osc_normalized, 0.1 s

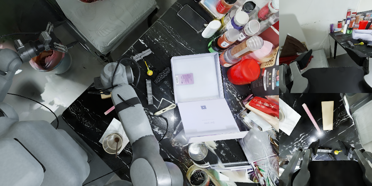R 399 14 102, 7 -3 -100, 57 82 2, 66. L 417 349 150, 94 -22 -28, -23 -97 -1, 100. Camera 355 -130 1197, 7 7 -100, 70 -71 0

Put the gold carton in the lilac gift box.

[-0.088, 0.057, -0.027, -0.009, -0.006, 0.000, -0.33, 0.000, 0.000, 0.000, 0.000, 0.000, 0.000, -1.00]
